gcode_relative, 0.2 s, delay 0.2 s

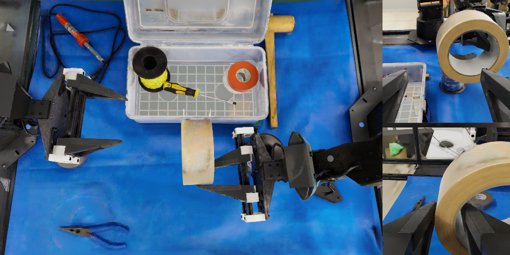R -123 -10 198, -8 100 -1, 100 8 -1, 21. L -32 131 231, -6 -100 0, -100 6 0, 63. Camera -140 10 678, 21 0 -98, 1 -100 0

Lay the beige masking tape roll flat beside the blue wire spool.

T1 G91 G1 X0.0 Y0.0 Z0.4 A0.0 B0.0 C0.0 S0.0
T2 G91 G1 X1.7 Y5.4 Z3.0 A0.0 B0.0 C0.0 S63.0
